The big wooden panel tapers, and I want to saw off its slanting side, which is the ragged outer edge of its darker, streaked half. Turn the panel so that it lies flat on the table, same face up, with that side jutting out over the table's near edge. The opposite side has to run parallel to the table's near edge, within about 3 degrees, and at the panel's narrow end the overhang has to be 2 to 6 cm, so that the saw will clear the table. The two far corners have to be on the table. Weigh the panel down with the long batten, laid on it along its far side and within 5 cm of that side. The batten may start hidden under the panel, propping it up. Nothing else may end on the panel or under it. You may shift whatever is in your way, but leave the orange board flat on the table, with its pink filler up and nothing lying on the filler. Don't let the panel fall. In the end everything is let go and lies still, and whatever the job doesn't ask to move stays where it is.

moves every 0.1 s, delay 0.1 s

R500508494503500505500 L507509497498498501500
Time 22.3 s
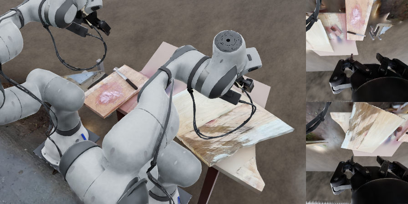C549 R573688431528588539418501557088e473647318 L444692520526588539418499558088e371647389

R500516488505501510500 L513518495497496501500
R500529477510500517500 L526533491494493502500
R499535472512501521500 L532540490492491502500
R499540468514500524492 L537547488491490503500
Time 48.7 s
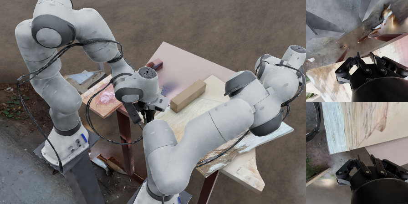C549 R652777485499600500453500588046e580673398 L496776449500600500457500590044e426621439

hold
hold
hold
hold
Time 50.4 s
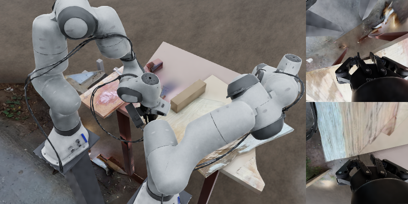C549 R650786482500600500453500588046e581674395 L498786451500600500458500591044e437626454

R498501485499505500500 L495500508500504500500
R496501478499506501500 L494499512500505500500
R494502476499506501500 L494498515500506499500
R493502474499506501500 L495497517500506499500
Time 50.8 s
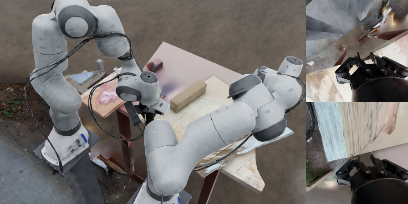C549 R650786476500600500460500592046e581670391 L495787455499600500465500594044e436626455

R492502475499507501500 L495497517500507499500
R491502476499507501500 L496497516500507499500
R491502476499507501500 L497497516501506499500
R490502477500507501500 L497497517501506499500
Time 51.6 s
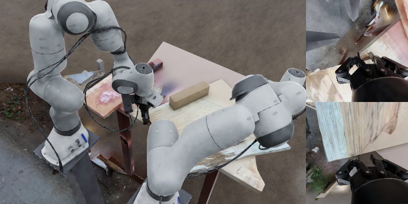C549 R646786458501600500479500598046e579660380 L490787468499600500484500599044e433626459

R488502477500507501500 L500498517500507499500
R487502477499507501500 L501498517500507499500
R486501478500507501500 L502498518500507499500
R485501479499507501500 L503498518500507499500
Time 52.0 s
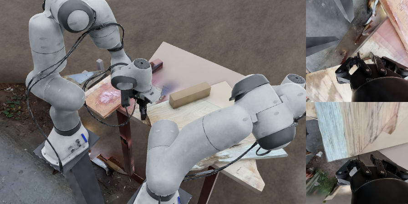C549 R642786450501600500488500599046e576655375 L488787475499600500494500600044e431626461

R485502478500507502500 L503499518500507499500
R485502479499507502500 L504499519500507499500
R484502479500507501500 L504499519500507498500
R483502480500507501500 L504498519500507499500
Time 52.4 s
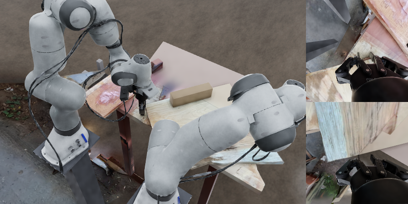C549 R638786441500600500498500600046e574651371 L488787482499600500504500600044e430626464

R483502480500508501500 L504498519500507499500
R482502479499508502500 L506498518500507499500
R481502480499507501500 L507499518500507499500
R481501482500507501500 L507499518500508499500
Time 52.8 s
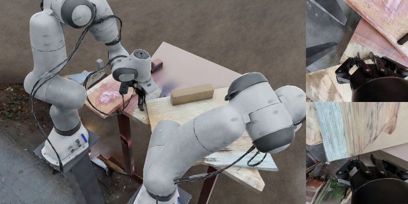C549 R633786433500600500509500600046e570646368 L488787490499600500514501599044e430627468

R481501482500508501500 L508499519500508499500
R481501482500508501500 L510499520500508498500
R480502482500508501500 L510499519500508499500
R479502482500508501500 L511499519500507499500
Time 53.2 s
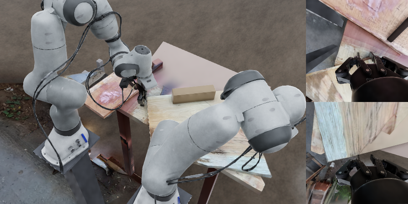C549 R628786425501600500520500598046e566642365 L489787498499600500525501597044e429629472

R478502483500508501500 L511498518500507499500
R478502484500508502500 L511499518500508498500
R478502484500508502500 L512499518500508498500e497507515
R478501486500508501500 L514499518500508499500
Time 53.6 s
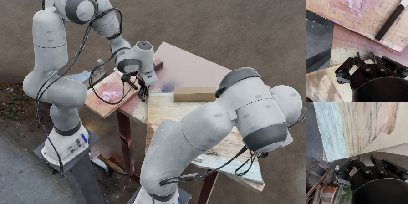C549 R621786418500600500531500595046e561637364 L491787505499600500536501593044e429631476

R477501485500508500500 L515498519500508499500
R476501486500508501500 L517498517500508499500
R500500500500500500500 L500500500500500500500
R500500500500500500500 L500500500500500500500
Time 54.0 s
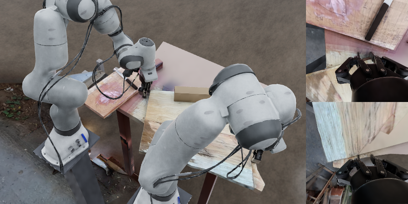C549 R614786413500600500537500593046e557634363 L494787512498600500541501591044e428633479

R503500501 L495500493
R497500495 L501497501
R502499500 L500498501
R502499501
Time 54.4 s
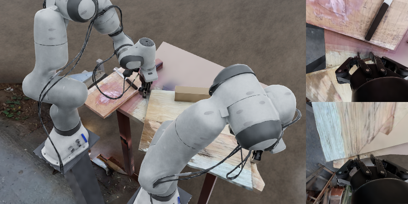C549 R615786413501600500539500592046e557634363 L492787510498600500542501591044e428633480

hold
hold
hold
hold
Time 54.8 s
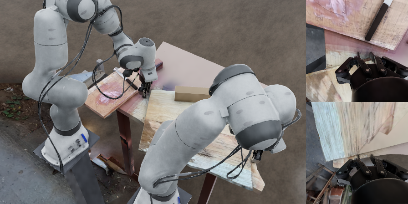C549 R615786413501600500539500592046e557634363 L492787510498600500543501591044e428632479

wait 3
R499502498500499501500 L502499495500499499500
R498503497500497501500 L503498490500499498500
R497503496501499501500 L504499493
R497501496 L505500500500501499500
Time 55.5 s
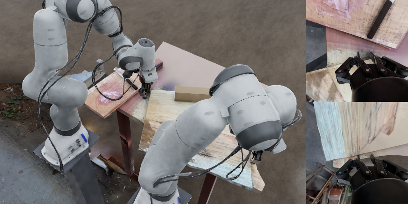C549 R614786412499600500537500593046e557635363 L493786507500600500542500591044e428632479

R494500494500503500500 L509501508500503500500
R493499492500505500500 L513501511500505500500
R489499487500507500500 L520501515500506499500
R486501484500507500500 L523501516500507499500
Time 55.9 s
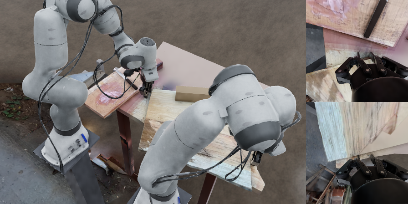C549 R613786409500600500543500590046e555633362 L496786511500600500547500588044e429634481

R482501484500508500500 L524501516500508499500
R481501485500508500500 L524501515500509500500
R479501486501508500500 L524501514500509500500
R477501487501508501500 L524501514500508500500
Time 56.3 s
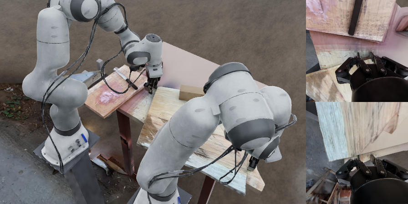C549 R608786402500600500553500585046e551631362 L504786518499600500558500582044e430637485

R475501489500508501500 L522501513500508499500
R474501491500508501500 L520501514500508499500
R474501493500508500500 L518502513499508500500
R472502494501508500500 L518502512499507500500
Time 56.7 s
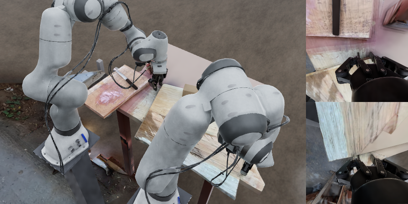C549 R600786396500600500562500578046e546628362 L510786524500600500567500574044e432641489

R472502495501507500500 L517502511500507500500
R473501497501507501500 L515502510500507499500
R500500500500500500500 L500500500500500500500
R500500500500500500500 L500500500500500500500
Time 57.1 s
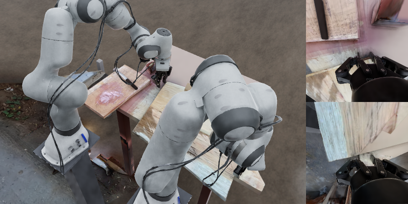C549 R594786394500600500567500574046e543626363 L514786528500600500571500570044e433644492

R505500501 L499500498
R498501499 L502500503
L500502501
L500502500
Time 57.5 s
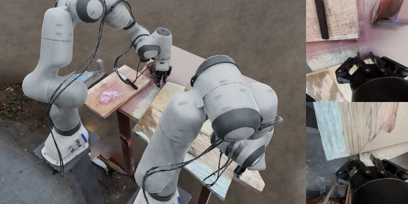C549 R595786395500600500568500574046e543626363 L513786528500600500572500569044e433644492

hold
hold
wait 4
R499501502500498500500 L498502498500498500500
R499502504500497501500 L496503495500496499500
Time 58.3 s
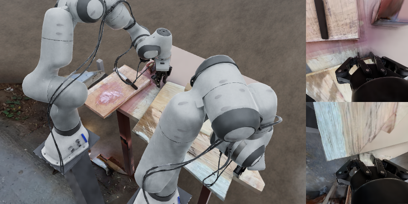C549 R595786395500600500567500574046e543626363 L513786528499600500571500570044e433644492

R497502503 L498502496
R495501501500501501500 L501500499500500500500
R491500498500503500500 L504498505500503500500
R486500498500504500500 L506499507500504500500
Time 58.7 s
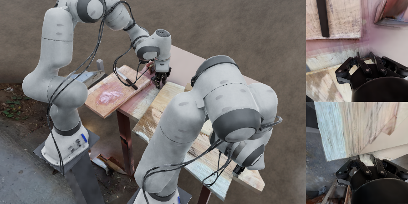C549 R594786395500600500567500574046e543626363 L513787527499600500571500570044e433644493

R480501497500504500500 L508500509500505500500
R477502498501505501500 L510500510500506500500
R475502498501506501500 L512500511500506500500
R473502499500506501500 L512500510499506499500
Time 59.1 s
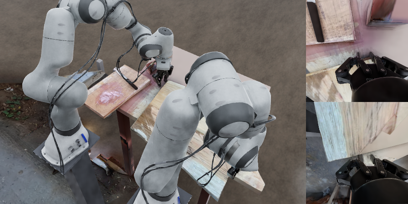C549 R587786393501600500572499569046e539624365 L516787532499600501576500565044e434647494

R474501501500506501500 L511500509499506499500
R475501502500506501500 L511500508499506499500
R480502503501504501500 L509499505499504500500
R500500500500500500500 L500500500500500500500
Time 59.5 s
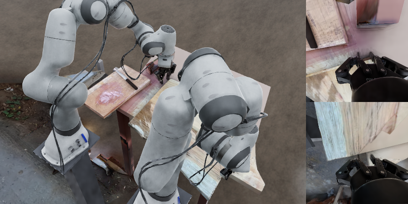C549 R582786392500600500577500564046e536623367 L519787536499600500581501559044e435649497

R500500500500500500500 L500500500500500500500
R499501503
R498501503 L501499502
R505499500
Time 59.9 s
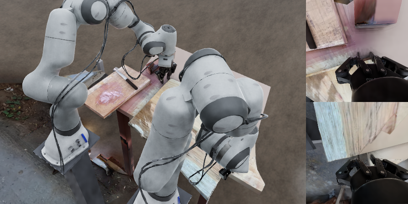C549 R583786392501600500577500564046e536623367 L519787536499600500580501559044e435650497

hold
hold
hold
hold
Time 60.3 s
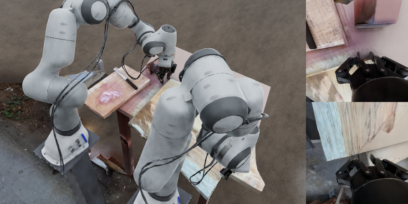C549 R583786392500600500577500564046e536623367 L519787536499600500581501559044e434649497

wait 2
R499501502500498501500 L496499493500497499500
R497502504501496501500 L491498487500495499500
R497502503 L493498489
R497501500 L499498496
R494500499500501500500 L506499502500502500500
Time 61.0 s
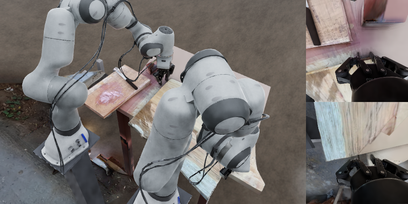C549 R582787393499600500574500567046e537624366 L517786533500600500578500563044e434648495

R492500498500503500500 L506501503
R490500498500503500500 L508500504500503500500
R488500498500503500500 L509500503500503500500
R489501499 L508500501
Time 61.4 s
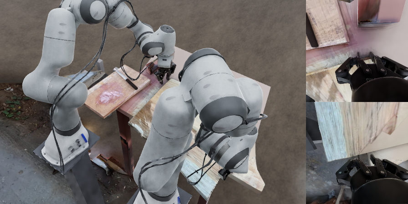C549 R580786392500600500577500564046e535623367 L519786535500600500580500560044e434649496

R491501501 L507501500500502500500
R498500499 L501500501
R502499497 L497499504
R502499497 L497499503
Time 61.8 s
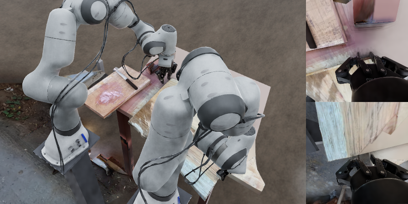C549 R579786391499600501577500563046e534623368 L519786536500600500581500558044e435649497

R501499498 L498499501
L501500498
hold
hold
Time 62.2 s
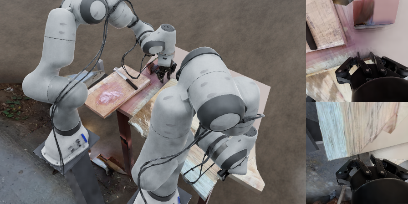C549 R579786391499600501577500563046e533622368 L519786536500600500582500558044e434649496

hold
R502486498 L498486501
R505472497 L497472502
R511449494500501500511e394495575 L496460502500492500505
R515429496501500499511e373504575 L498460501499484500505
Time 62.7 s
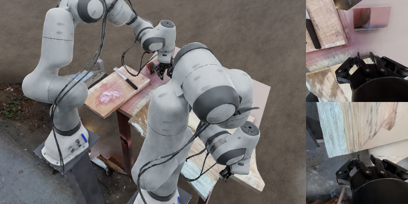C549 R582782387499600497578503563049e522622377 L518776538500600500578499562044e432645493

R523414501504500499529e372513566 L501468501499478500511
R529405510508499499520e388521552 L501473502500473501507
R525420514508498499530e425521533 L502475503500472501513
R517450504504499501522e471512514 L503475503500473501507
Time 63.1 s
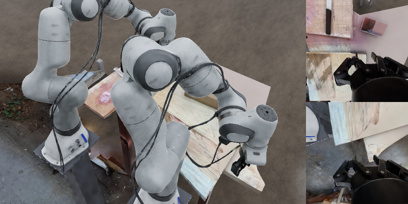C549 R591751387501600500578499563075e494625393 L519764538500600500550500587057e430639487

R507489494501500501513 L503474504500472500513
R504498497 L502474504500472500507
L502474502500472500513
L502474503500472501507
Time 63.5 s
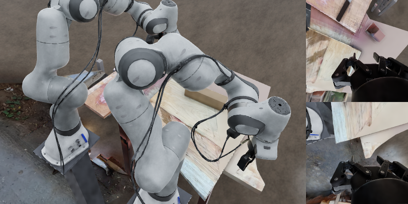C549 R593749386500600501578500563088e489627396 L520754540501600500509500600071e430635482

L502475503500473501513
L502475503499474501507
L502480503499479500510
L501485502500485500500
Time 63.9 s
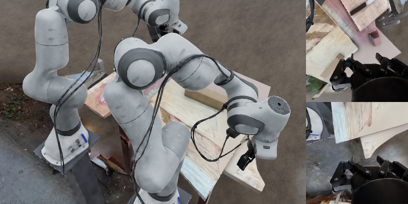C549 R593749386500600501578500563088e488627396 L521744542500600500472500596084e431633478

L501494500500492500500
L500498499
hold
hold
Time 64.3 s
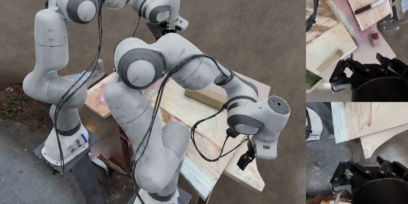C549 R593749386500600501578500563088e488627396 L522742542500600500466500594088e431632477

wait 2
L509504491500505501500
L519508482500510501500
L535515468500517500500
L543518462500522499500
L548521458501524499500
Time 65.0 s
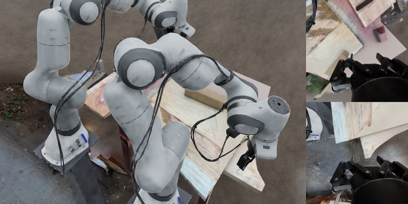C549 R593749386500600501578500563088e488627396 L534747529500600499489501599088e436635478

L548520458501524500500
L548519459501524500500
L548519459500524500500
L547520459500524500500
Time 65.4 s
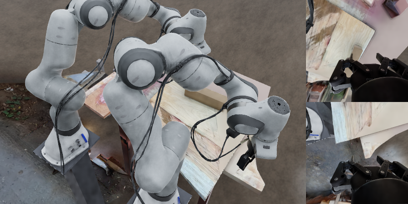C549 R593749386500600501578500563088e488627396 L554756510500600500525500597088e447643480

L546519460500523500500
L537514470500518500500e528522496
L528510478500513500500e523518494
L513504492501506500500
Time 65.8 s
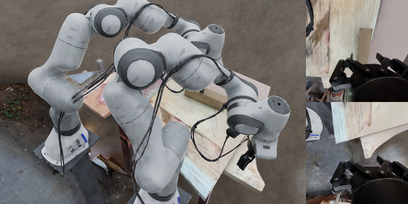C549 R593749386500600501578500563088e488627396 L569762496500600500551500586088e457651481

L503501499
L499499504
hold
hold
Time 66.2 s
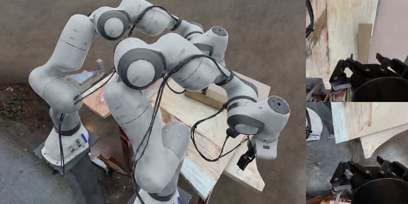C549 R593749386500600501578500563088e488627396 L570763496500600500552500586088e459653480

hold
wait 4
L499508501
L500516500
L501521500
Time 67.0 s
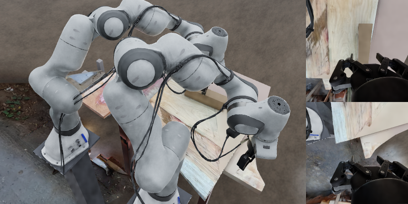C549 R593749386500600501578500563088e488627396 L569765496500600500552500585088e460653480

L502519501
L502514501
L502513501
L502510500500500500460
